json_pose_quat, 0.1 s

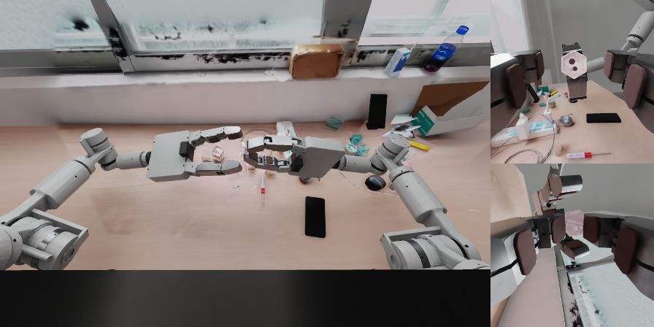R 463 -6 253, -1 97 23, 8 -23 97, 25. L 465 18 263, -4 -97 25, -99 0 -13, 102. Base. Head 0 58. Camera 65 -1 822, 53 0 -85, 0 -100 0
{"right": {"position": [0.463, -0.006, 0.253], "rotation": [0.035, -0.023, -0.621, -0.783], "gripper": 0.025}, "left": {"position": [0.465, 0.018, 0.263], "rotation": [0.530, 0.395, -0.470, 0.585], "gripper": 0.102}, "base": [0.000, 0.000, 0.000], "head": [0.000, 1.012]}

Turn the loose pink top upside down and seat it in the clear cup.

{"right": {"rotation": [0.035, -0.024, -0.622, -0.782], "gripper": 0.024}, "left": {"position": [0.465, 0.016, 0.264], "gripper": 0.101}}
